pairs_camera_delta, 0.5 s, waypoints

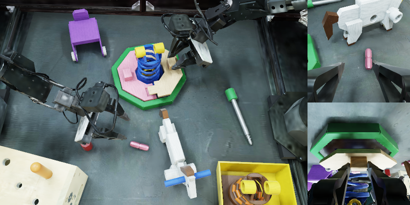R 54 -118 758, -64 49 59, 28 87 -42, 30. L -76 66 673, 80 41 43, -21 87 -44, 42. Camera 699, 5 -44 -90

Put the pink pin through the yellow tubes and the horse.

R: position x=-2 y=+1 z=+2 rotation rx=+0.0 ry=+0.0 rz=+0.1 grip=-30 | L: position x=+3 y=+20 z=-8 rotation rx=-0.3 ry=+2.1 rz=+2.7 grip=-1
